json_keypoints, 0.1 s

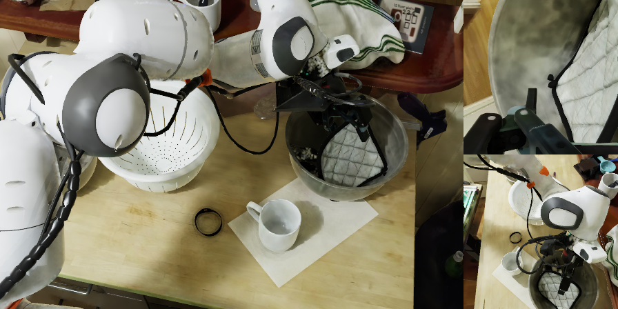R 617 -312 143, -16 -59 -79, 20 76 -61, 67. Camera -53 -310 1025, 51 20 -84, 37 -93 0
{"arm": {"points": [636.0, -241.0, 237.7, 608.3, -345.3, 169.7, 625.4, -279.1, 116.5]}}

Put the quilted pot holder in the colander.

{"arm": {"points": [639.4, -230.9, 234.0, 613.0, -326.4, 160.3, 624.6, -283.4, 123.2]}}
